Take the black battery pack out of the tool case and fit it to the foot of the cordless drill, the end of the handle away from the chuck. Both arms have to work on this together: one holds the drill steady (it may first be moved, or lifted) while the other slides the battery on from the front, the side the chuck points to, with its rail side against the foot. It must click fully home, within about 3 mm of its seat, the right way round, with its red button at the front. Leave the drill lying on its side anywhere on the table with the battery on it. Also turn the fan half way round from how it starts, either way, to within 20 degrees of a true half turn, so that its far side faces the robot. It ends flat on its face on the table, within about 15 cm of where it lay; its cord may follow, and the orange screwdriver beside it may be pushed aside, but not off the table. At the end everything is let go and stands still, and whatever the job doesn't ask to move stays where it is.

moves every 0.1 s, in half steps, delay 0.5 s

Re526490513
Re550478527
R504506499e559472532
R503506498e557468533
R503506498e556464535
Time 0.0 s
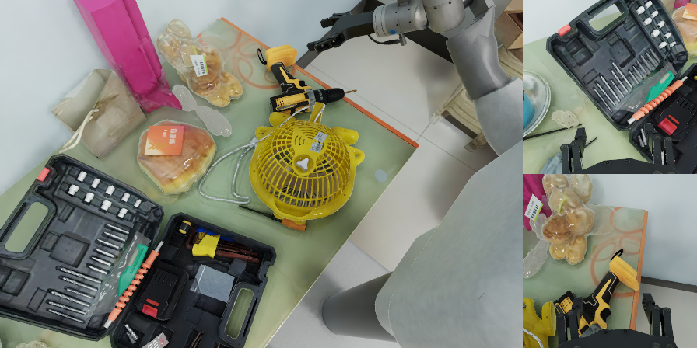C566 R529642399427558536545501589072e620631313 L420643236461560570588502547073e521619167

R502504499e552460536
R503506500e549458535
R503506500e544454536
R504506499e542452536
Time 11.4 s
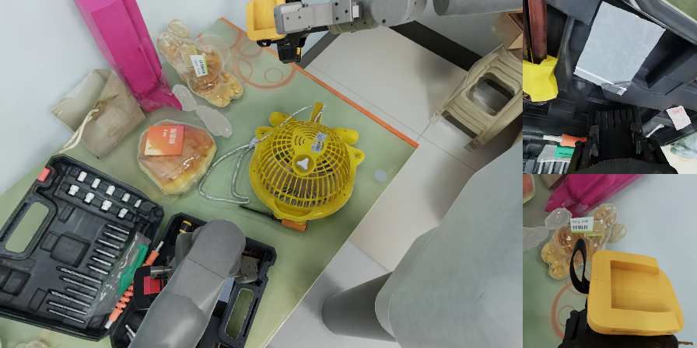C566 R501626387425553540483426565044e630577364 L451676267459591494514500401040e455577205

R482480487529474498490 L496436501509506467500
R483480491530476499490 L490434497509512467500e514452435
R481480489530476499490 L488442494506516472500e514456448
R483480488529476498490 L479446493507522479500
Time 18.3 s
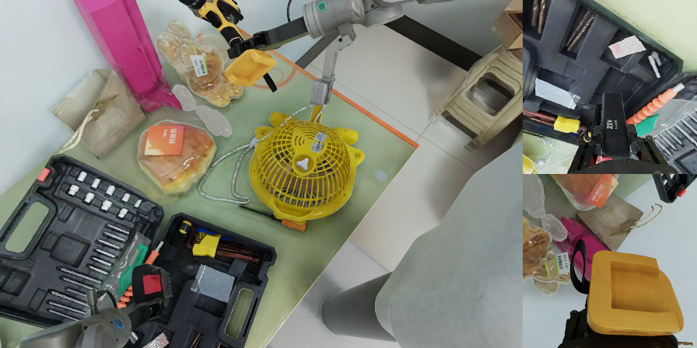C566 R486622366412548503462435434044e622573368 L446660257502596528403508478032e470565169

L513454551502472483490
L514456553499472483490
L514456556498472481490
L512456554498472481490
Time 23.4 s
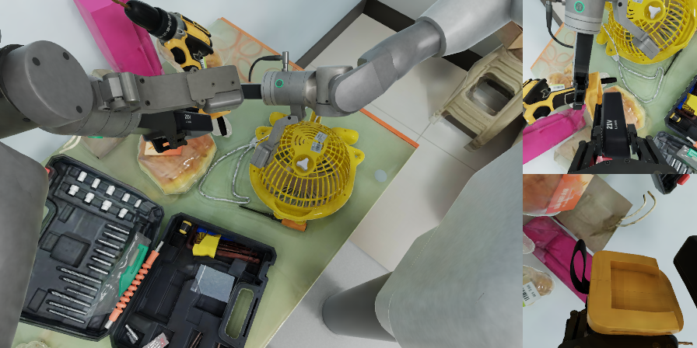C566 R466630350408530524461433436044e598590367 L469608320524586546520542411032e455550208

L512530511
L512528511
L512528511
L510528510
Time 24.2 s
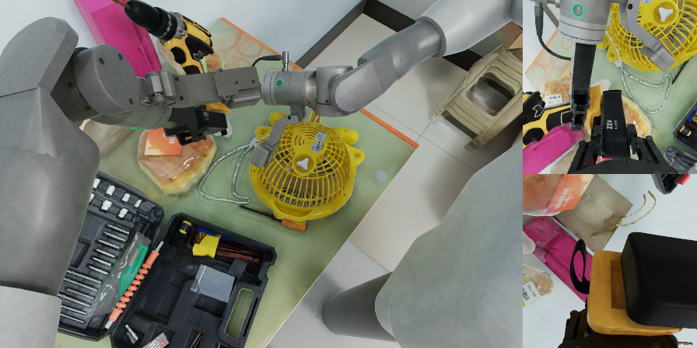C566 R466630351408530525461433436044e598590367 L474618327524586545520541411032e455552217

R499496496 L508518504
R497494493 L506514501
R495492491 L506514501
R495492491 L507516502
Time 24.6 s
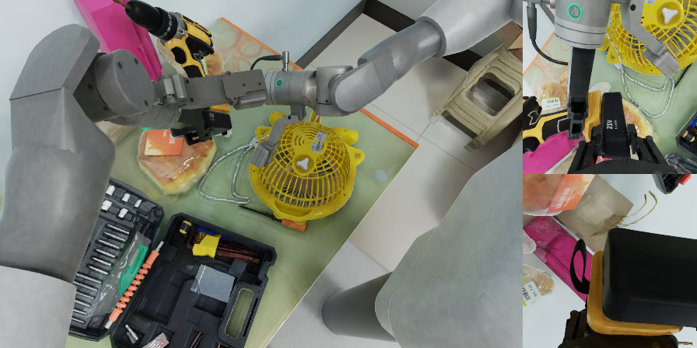C566 R466630351408530525461433437044e598590367 L475621329524586545520541411032e454554219

R495492491 L507516502
R495490491 L507518502
R494488489 L507516502
R493486488 L506514501
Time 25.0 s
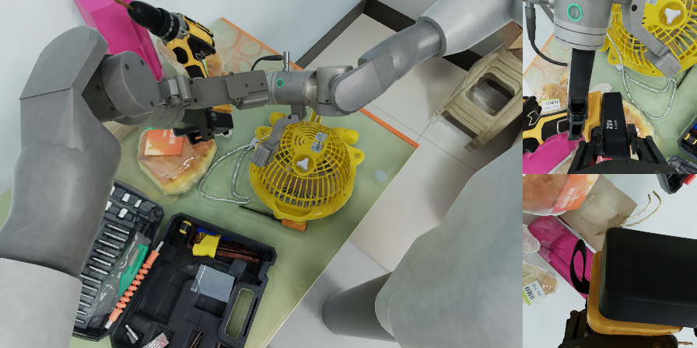C566 R466631352408531525460434437044e598590367 L476623330524586545520541411032e454554220

R492484486 L504512499
R493482485 L506510498
R493482485 L506510498
R492482483 L505510496
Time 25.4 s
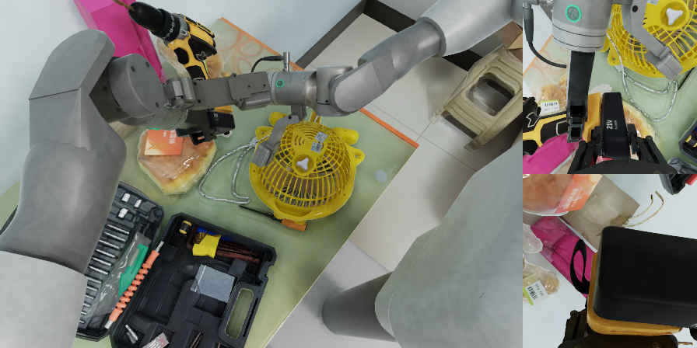C566 R467632352409532526459434437044e598590367 L476624331524586545521541411032e454555221

R492482483 L505510496
R492482483 L503510498
R492482483 L503510498
R492482483 L501504494
R492482483 L497496490
R490482485 L493490488
R493484491 L490486487
R496490495 L493490495
R499496498 L496496498
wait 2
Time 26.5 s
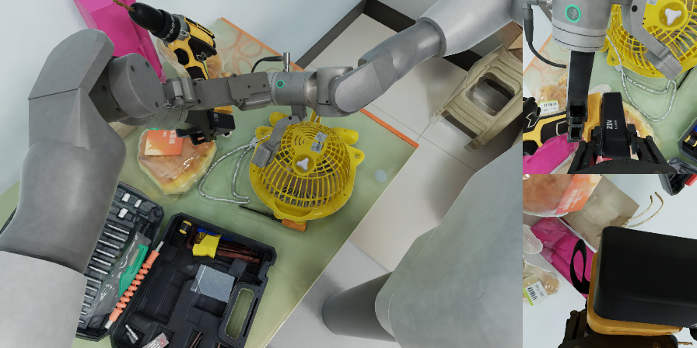C566 R467631351409532525459434437044e598590367 L476623330524586544520540411032e454554221

L497500500500500500514
L497500500500500500509
L499500498500500500507
L500504497
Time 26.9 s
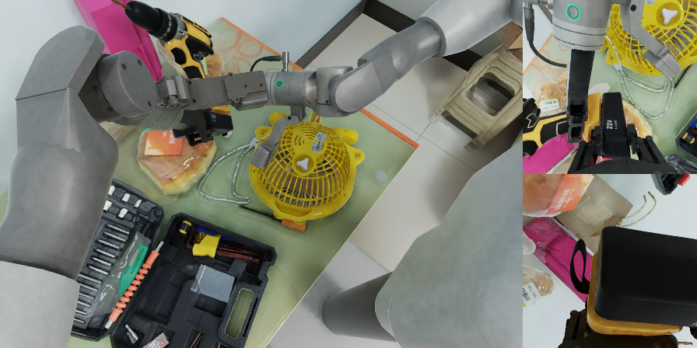C566 R466630350408530524461433436044e598590367 L476622329524586544520540411032e454554220

L500504497
L500504497
L492478483
L486452470
L488462482
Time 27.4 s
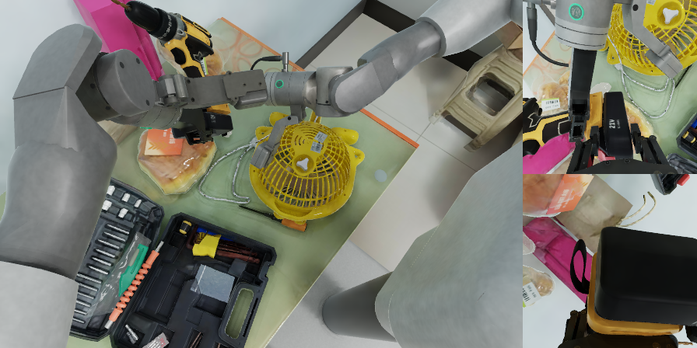C566 R466630350408530524461433436044e598590367 L475621329524586545520541411040e454553219

L486468476
L481462457
L482470471
R506498511491508502490 L478488463
R512496521481514505490 L474500444
R512494524481514508490 L467500442
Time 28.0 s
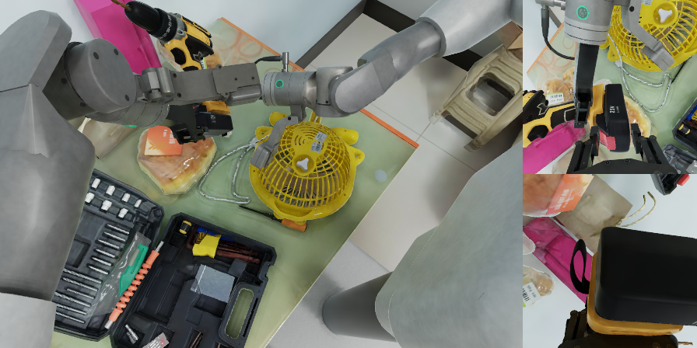C566 R466630350408530524461433436044e598590367 L473615325524586545520541411040e455551215

R512494524482514509490 L469504442498500501505
R512494521479514509490 L466508438498500501505
R512496521481514508490 L468508441
R510492522481514508490 L468508441
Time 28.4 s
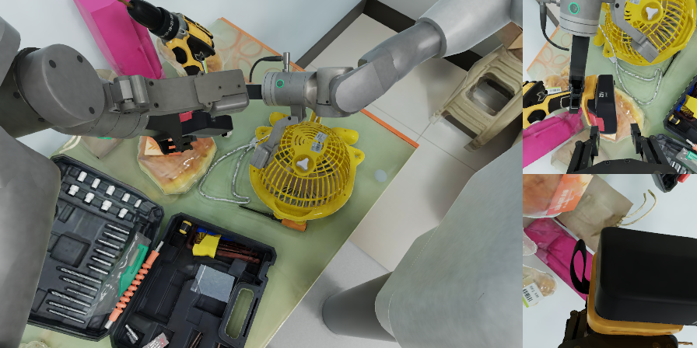C566 R466630351408531526460430441044e598590367 L469610317524586545520541411040e455551207

R512492521479514509490 L466508438
R512492521482514509490 L467510442
R512494521481514508490 L468508441499498498506
R512494521479514509490 L467508437499498498506
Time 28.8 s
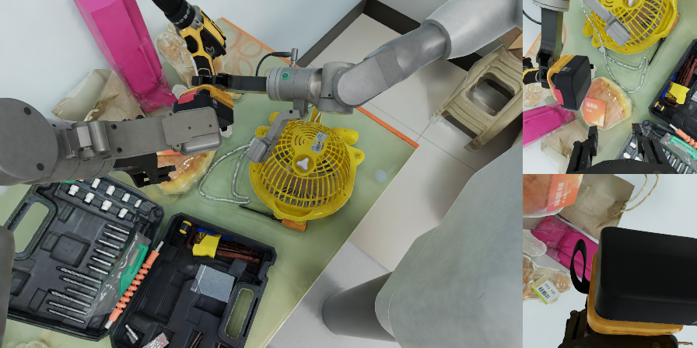C566 R469629356410530531458421456044e601592366 L462610306524586545520541411044e457553196

R511492520482512509490 L467508442
R514492524478516510490 L482506468
R518494529473520511490 L494504489
R518492532472520512490 L500504497
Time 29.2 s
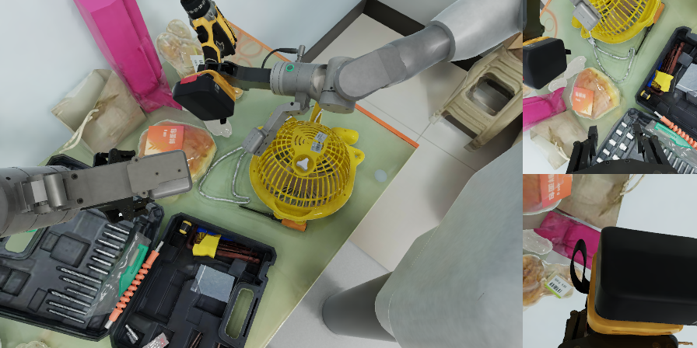C566 R472629360412530536459413472044e604594365 L456611294524586545520541411045e460555187

R517490530472520512490 L500504497
R517490530472520512490 L500504497e501484502
R517490530472520512490 L500504497e503482500
R515490529472520512490
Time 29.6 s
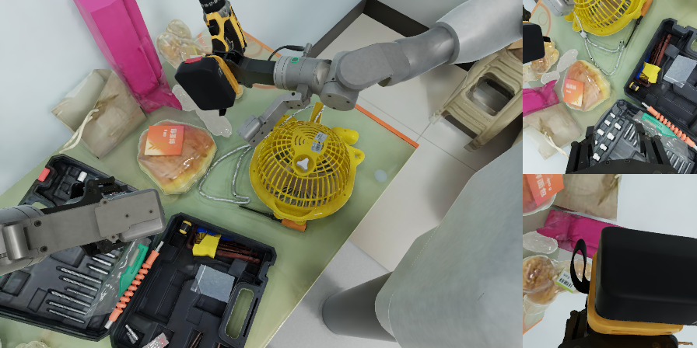C566 R474628365415531542462408492044e606597363 L451611286524586545521541411049e463557180

R515490529473520514490e513532477
R515488529473518514490e513534474
R517492528470518514490 L502504499
R517492528470520514490
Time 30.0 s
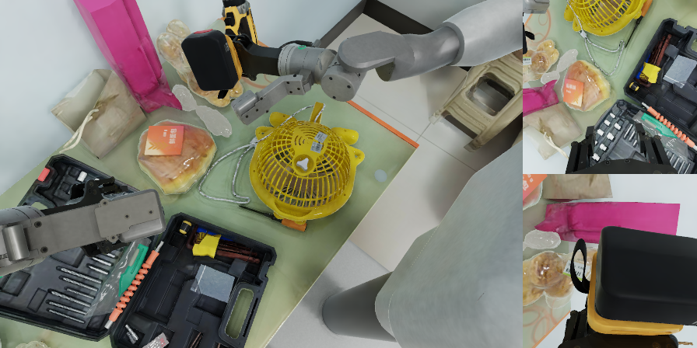C566 R478627372419535548470406517044e609600361 L451612286524586545521541411049e463556180

R514490527472520512490
R514488527473520514490
R512488528471520515490 Le501484502
R515490529470518514490 Le501482502
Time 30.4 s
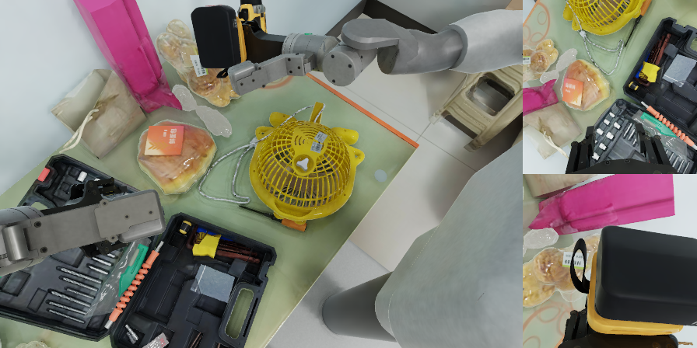C566 R482626379424539552482410541044e612605357 L451612286524586545521541411049e463555180

R515492529472518512490
R515492532472520512490
R512492528472520512490
R512490528473520514490
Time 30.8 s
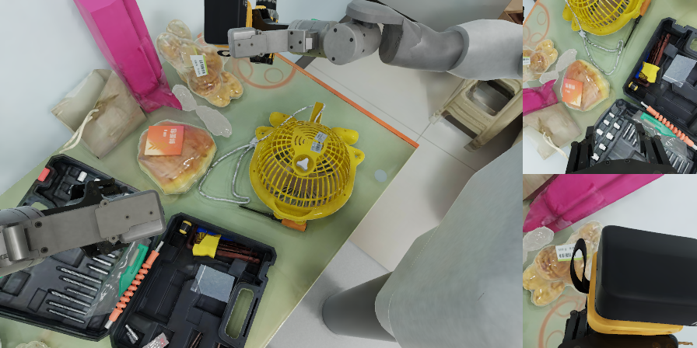C566 R486625385429544555498421561044e612610353 L451612286524586545521540411049e463555180

R512490528471518515490
R514492527470518514490
R515492529472520512490 Le501486502
R511496527472516517490 Le502484503
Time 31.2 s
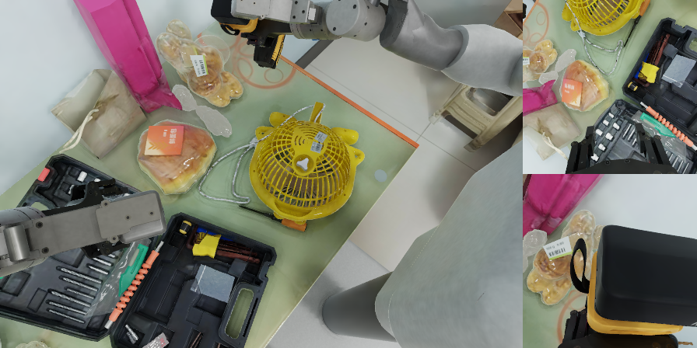C566 R490625391434551556514436575044e610615349 L451612285524586544521540411049e464553180

R506500513481512505490
R506500511478514502490e367554388
R507500515471520502490e332548373
R513508520457530507490e316532375
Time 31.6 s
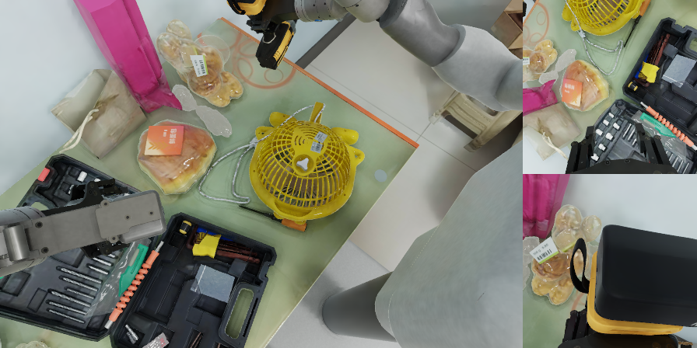C566 R494623398438556554531454583044e605619344 L451612286524586545521540411049e464553180

R519524521447534507490e317506390
R518536516442536508490e325484406
R511546507443534505490e339464424 Le502486503
R497534493458520505490e392468451 Le502486503
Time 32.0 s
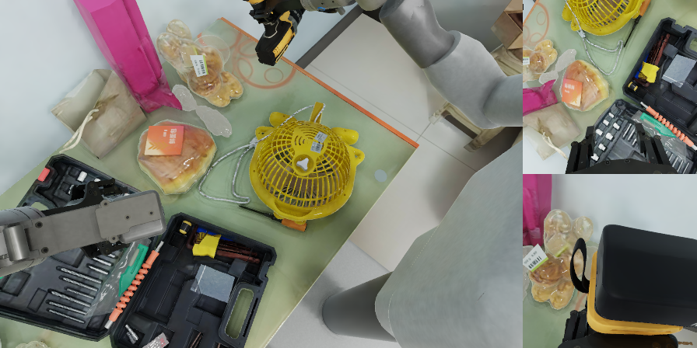C566 R496622403438557554540464584044e598623337 L451612285524586544521540411049e464551181

R479512483479504506490e448480477
R477494487497496505490
R488490494
R488492492501494502490
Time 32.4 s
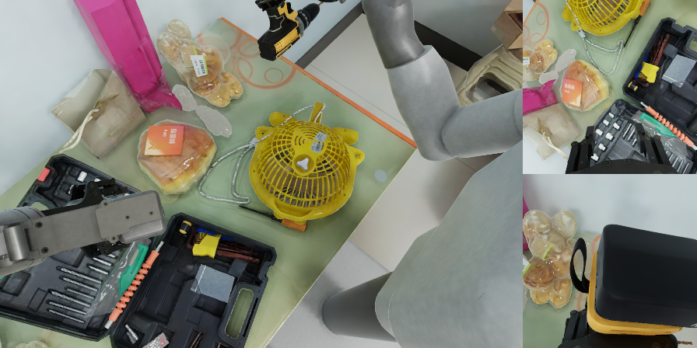C566 R501624409448567553557482580044e577626324 L451612286524586545521540411049e464551181

R487492490501494502490
R487490493501494502490
R487490493501494502490
R487490493501494502490
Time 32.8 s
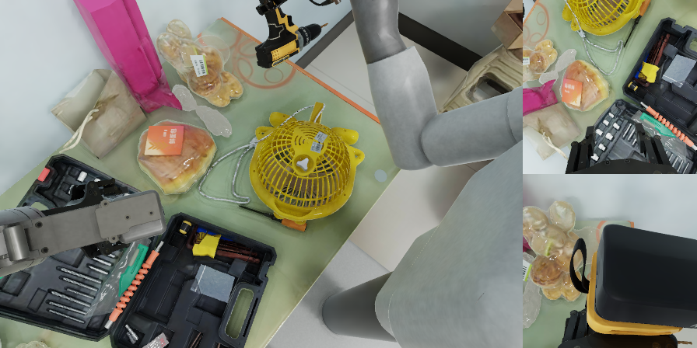C566 R501628409450573547564494577044e565622319 L451612285524586545521540411049e464549181

R487492493501494502490
R487492493501494502490
R487492493502494503490
R484500492500478503490
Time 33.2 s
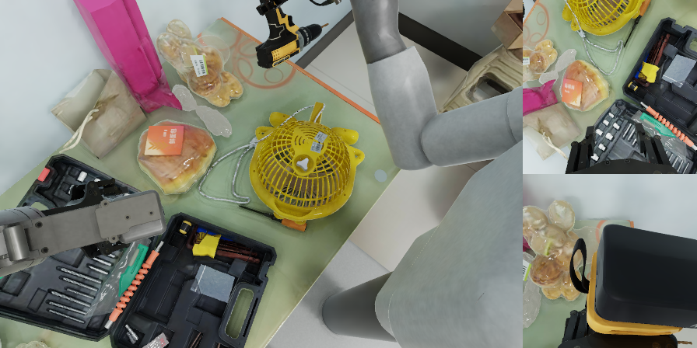C566 R501628409450573547564494577044e565622319 L451612285524586545521540411049e464549181

R483508491498464504490
R494516499500460500490
R496518501499460498490e576494573
R496512498500474497490
